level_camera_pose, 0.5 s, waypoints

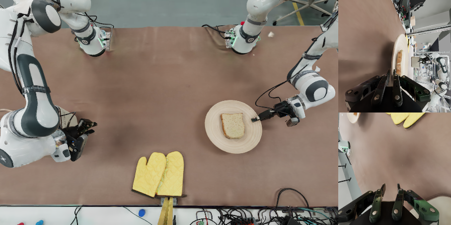R -393 773 197, 29 83 48, -45 56 -70, 38. L 451 857 258, -86 44 -26, -44 -89 -8, 9. Camera 938, -2 94 33, 100 2 0
R402693299529583548455556430038 L613714315414544474456411492009

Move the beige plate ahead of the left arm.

L648714315416545470457411485000
